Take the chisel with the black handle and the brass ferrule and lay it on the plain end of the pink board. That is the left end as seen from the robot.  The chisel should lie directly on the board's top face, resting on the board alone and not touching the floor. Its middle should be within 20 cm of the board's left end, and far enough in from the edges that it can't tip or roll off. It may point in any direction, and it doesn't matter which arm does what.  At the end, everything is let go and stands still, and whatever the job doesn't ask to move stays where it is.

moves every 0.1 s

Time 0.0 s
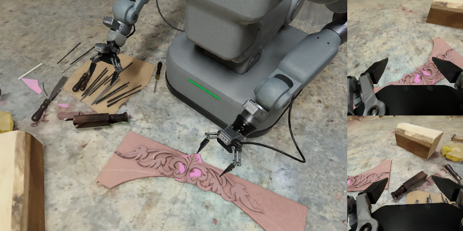C556 R426683416462559429412499547102e503592532 L527684325437560450437500578102e641606416

R504501507501499500493
R508503513502499499493
R516506527504497499488
R522506537504496499492
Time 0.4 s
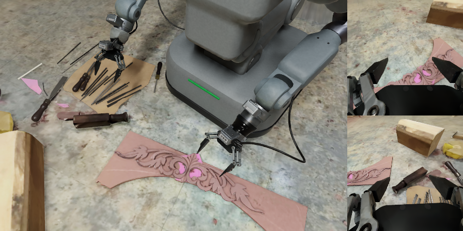C556 R431685423465562430410499544091e505586534 L527684325437560450437500578102e641606416

R528510549506495498488
R531513555508495498492
R532514558508495498488
R532514557507495497492
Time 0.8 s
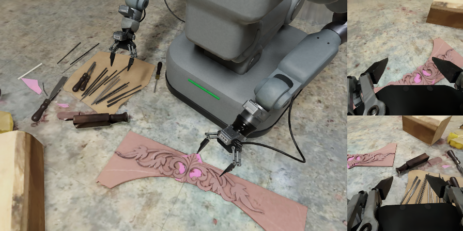C556 R444689443472569433407498536078e509571538 L527684325437560450437500578102e641606416

R532515558508495497488
R532515558508495498492
R532516557507495498488
R532517557508496497492
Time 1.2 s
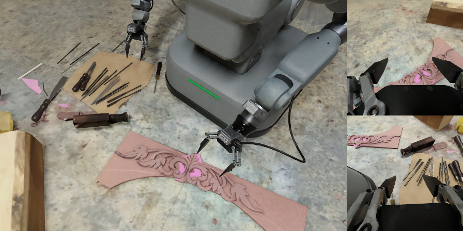C556 R457695466479576438404497528065e512560538 L527684325437560450437500578102e641606416

R533518557508496497488
R534518556507495497492
R535521556508495497491
R534523555508495497494
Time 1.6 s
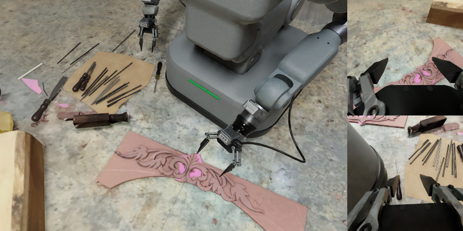C556 R471702487487582445402498520053e514557538 L527684325437560450437500578102e641606416

R534526551507496497500
R532529549507496498500
R525531534506496498500
R518532522505497498500
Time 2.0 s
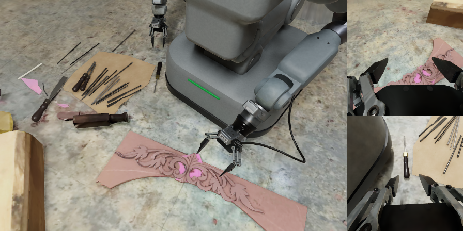C556 R483714503493587452401500513050e515561538 L527684325437560450437500578102e641606416

R508524508503498499500e504520498
R503517501e504515498
R500508498
R500503500
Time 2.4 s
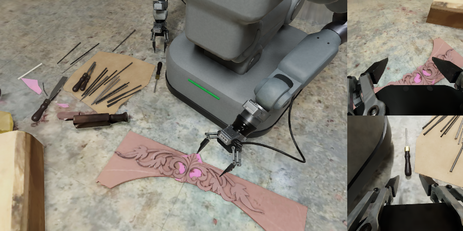C556 R484719504494588453401500512050e515566537 L527684325437560450437500578102e641606416

hold
hold
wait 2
R501505497500500500493
R500510493500500500493
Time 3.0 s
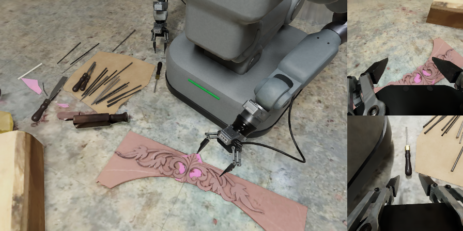C556 R484721503495588453401500512047e515568537 L527684325437560450437500578102e641606416

R498522486500500500492
R497531482500501500495
R497530482
R499526486
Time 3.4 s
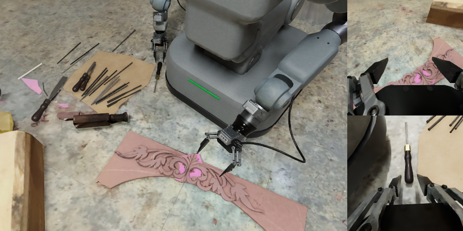C556 R483731497494588453401500512040e515578535 L527684325437560450437500578102e641606416

R499519491
R499514493
R499509496
R500507497
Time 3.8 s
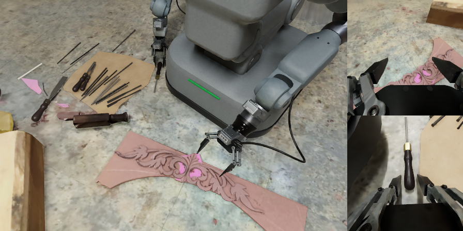C556 R483737494494588453401500513040e515584533 L527684325437560450437500578102e641606416

R500503499501500500460
R501501500501500500460
R500500499500500501473
R500500500499500500477
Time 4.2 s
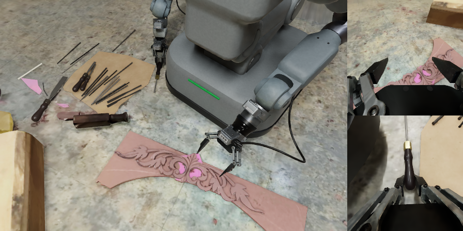C556 R483737494494589454401500513024e515584533 L527684325437560450437500578102e641606416

R501500500499500500477
R500500500500500500477
hold
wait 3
R500492500 L498500502500502499494
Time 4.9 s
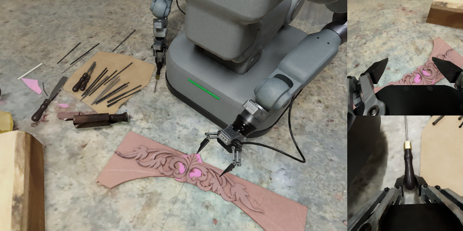C556 R483737494494588454401500513024e515583534 L527684325438560450438500578101e641607415

R500485500 L496501503500504499494
R496470493 L491501506500508498490
R493458486 L488503508500511497493e511502472
R490456465499494501490 L484503511499515496490e513503463
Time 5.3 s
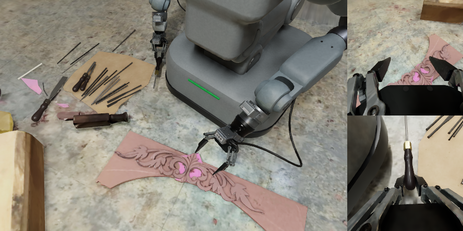C556 R482725491495589455401500512024e515574536 L524685328434562458448502585090e644607408

R488460450499489501490 L481504513499518495493
R484468436498487501490 L480505514499519494490
R486476434498487500490 L479504514499520494493
R486482432498487500490 L479504514500520494490
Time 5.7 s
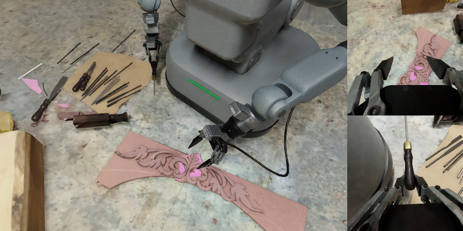C556 R477714468503589455400501495024e506570538 L516687335430568477474506596079e646610390

R486485432498487501490 L480505513499520494493
R488488431498488501490 L479505513499520495490
R490491430499487500490 L480506514499519494493
R491492430498487500490e457537485 L480505512499519494490
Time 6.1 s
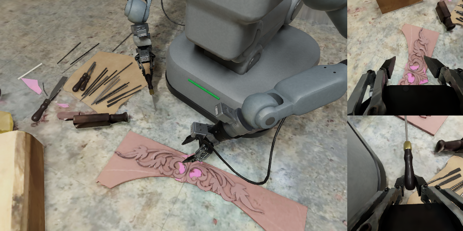C556 R472711442511589456403501477024e492582535 L508689341433574497503508600067e642614371

R490493430498487501490 L479504513500520495493
R492496432499487500490 L480505511499520494490
R493496431498487500490 L480506511499519494493
R493498432498487501490 L479506512499519495490
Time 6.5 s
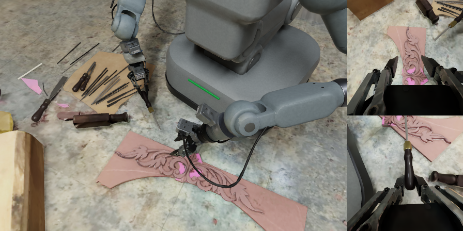C556 R470710415519589458409500460024e476599523 L500691348440579515532506594056e632618353

R494500433499488501490 L480507511499520494493
R498500432499488500490 L481507510499520494495
R501500432499488500490 L479506509499519494500
R504501435499488500490 L480506510499517495500
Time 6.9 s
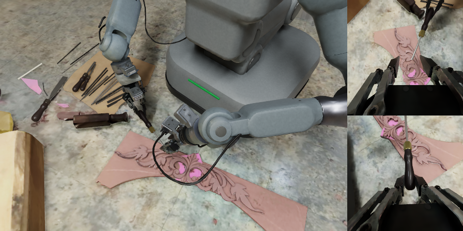C556 R470710388526588461417500444024e465617503 L493693353454584529558503581050e617621339

R508502437500488500490 L481506508499515496500
R511502447500490500490 L490506501499512496500
R514501457499492500490 L496505495499510497500
R513502474500495500490 L501504493500507498500
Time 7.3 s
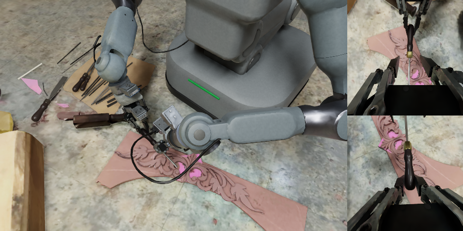C556 R475710368531588465425499433024e461627484 L489695353464586536571501570050e606622332

R511501483500497500490 L501502496500504498500
R505501493e505506491 L501501498e497503502
R502500498e505504496 Le499503504
hold
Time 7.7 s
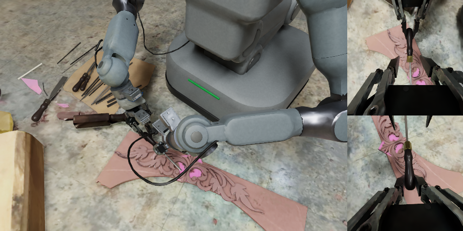C556 R477711365531588465427499432024e461629480 L489696352466587536573500568050e604622331

hold
hold
L498507504
L496514507
L493525511
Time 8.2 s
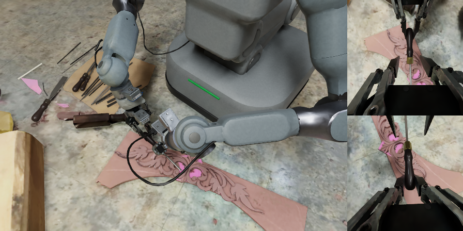C556 R477710365532588465427499432024e461629480 L488699354465587536573501568050e603623333

L491531514
L493527513
L495520509
L496513504
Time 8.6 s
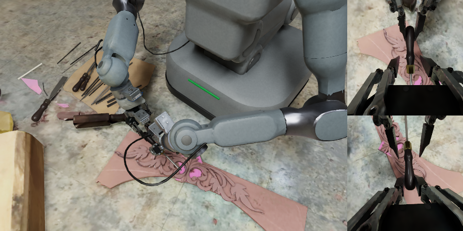C556 R477710365532588465427499432024e461629480 L485708358466587536573500568050e599627336

L497509504e496507509
L499505502500500500460e499505507
L500502501501500500460
L500500499500500500461
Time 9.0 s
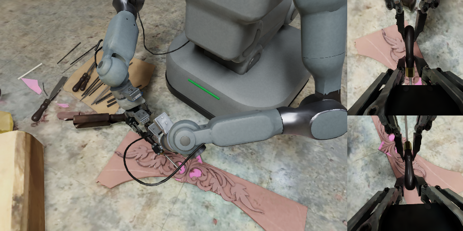C556 R476710365532588465427499432024e461629480 L484710359466586537573500568022e598629338

L500500499500500500478
L500500499500500500478
L500500499500500500478
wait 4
R500500500500500500519
R500500500500500500519
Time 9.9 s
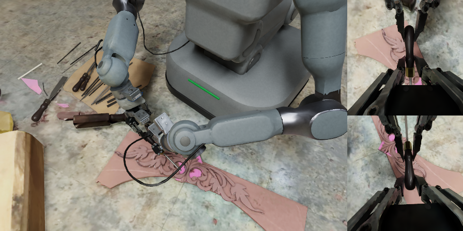C556 R477710365532588465427499432031e462629480 L485710359466586537573500568022e598629338

R500500500500500500516
R500500500500500500505
hold
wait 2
R498495502
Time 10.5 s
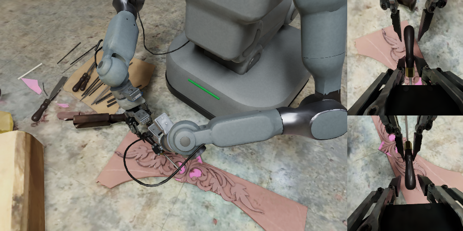C556 R477710365532588465427500432041e461628481 L484710359466586537573500568022e598629338

R496489504
R490476509500500500533
R486467513500500500533
R485465512500500501540
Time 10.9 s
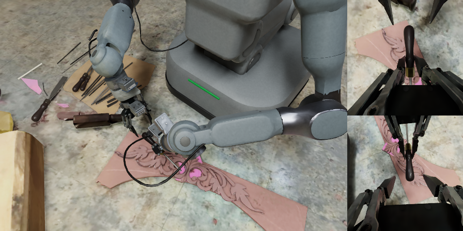C556 R473701370532588466427500432074e458625485 L484710359466586537573500568022e598629338

R488467511500500501533e496491512
R492476507499500500522e500496509
R493484504499500500509
R496493503
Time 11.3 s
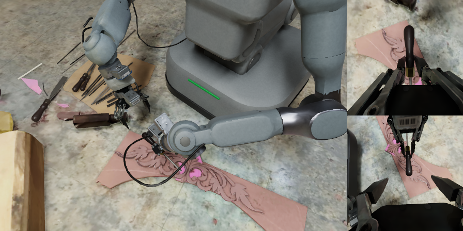C556 R470692372532588466427500432101e457622488 L484710359466586537573500568022e598629338

R498497501
hold
hold
L508500496
L516500493
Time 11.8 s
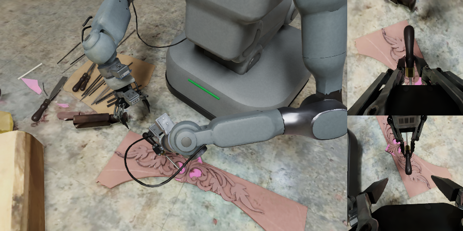C556 R470692373532588466427500432101e457622488 L486710358466586537573500568022e601627338

L533501485
L544501481500501500490
L555502474
L558501473
